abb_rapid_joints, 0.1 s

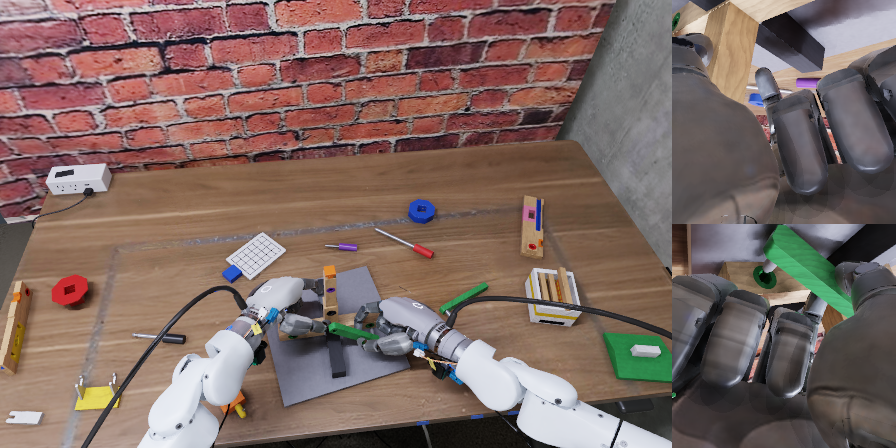R joints -59 -53 -37 -115 -13 -5 -6, 448 -39 48, 6 66 -75, -100 9 1, 9, tips -51 -156 226, -50 -172 227, -26 -147 132, -5 -150 127, 11 -158 120. L joints 57 39 29 -113 30 8 -11, 494 22 71, 1 -50 -87, 100 2 1, 37, tips -75 145 217, -74 191 218, -34 149 119, -14 153 120, 4 157 115. Camera 41 66 873, 64 -10 -76, -15 -99 0
T_ROB_R: MoveAbsJ [-59.2,-52.7,-37.5,-114.9,-13.3,-5.5,-6.1], vmax, fine, tool0;
T_ROB_R: g_MoveTo 9.4;
T_ROB_R: Set_thumb [-51.2,-156.4,226.1];
T_ROB_R: Set_index [-50.4,-171.8,226.5];
T_ROB_R: Set_middle [-26.2,-147.2,132.5];
T_ROB_R: Set_ring [-5.1,-149.9,127.0];
T_ROB_R: Set_little [11.4,-158.2,120.4];
T_ROB_L: MoveAbsJ [57.1,38.7,28.8,-112.5,30.5,8.2,-11.5], vmax, fine, tool0;
T_ROB_L: g_MoveTo 37.0;
T_ROB_L: Set_thumb [-75.3,144.8,217.3];
T_ROB_L: Set_index [-73.8,191.1,217.6];
T_ROB_L: Set_middle [-33.8,149.3,119.4];
T_ROB_L: Set_ring [-14.3,153.1,119.5];
T_ROB_L: Set_little [3.8,157.1,114.7];

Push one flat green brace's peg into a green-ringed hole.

T_ROB_R: MoveAbsJ [-59.2,-52.7,-37.5,-115.1,-13.3,-5.2,-6.2], vmax, fine, tool0;
T_ROB_R: g_MoveTo 0.0;
T_ROB_R: Set_ring [-5.1,-149.9,127.1];
T_ROB_L: MoveAbsJ [57.0,37.6,30.0,-110.8,31.0,7.4,-10.2], vmax, fine, tool0;
T_ROB_L: g_MoveTo 40.0;
T_ROB_L: Set_thumb [-75.2,144.9,217.3];
T_ROB_L: Set_index [-73.7,190.8,217.6];
T_ROB_L: Set_middle [-33.8,149.2,119.5];
T_ROB_L: Set_little [3.8,157.2,114.6];
